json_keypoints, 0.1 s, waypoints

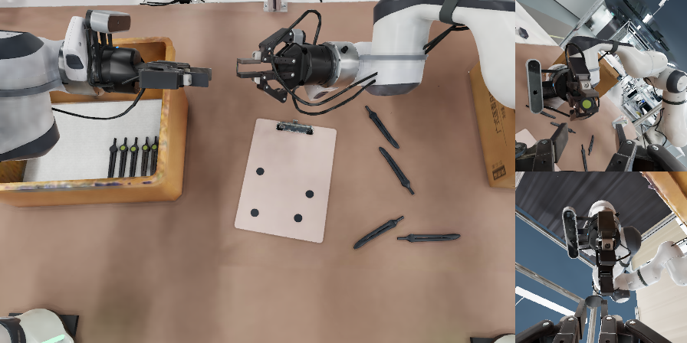R 500 42 348, -35 84 41, -71 6 -71, 20. L 479 110 351, 1 -99 -14, -68 -11 72, 56. Camera 134 -24 853, 33 7 -94, 4 -100 -6
{"right": {"points": [541.0, -59.3, 298.6, 513.7, 40.7, 362.3, 485.5, 43.0, 334.1]}, "left": {"points": [477.9, 229.2, 368.5, 453.1, 106.3, 379.0, 504.9, 114.6, 324.0]}}

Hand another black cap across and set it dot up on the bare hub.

{"right": {"points": [536.5, -58.5, 302.8, 500.4, 40.3, 361.5, 486.1, 41.4, 347.4]}, "left": {"points": [493.2, 192.7, 365.5, 468.1, 70.4, 381.4, 521.6, 76.0, 327.7]}}
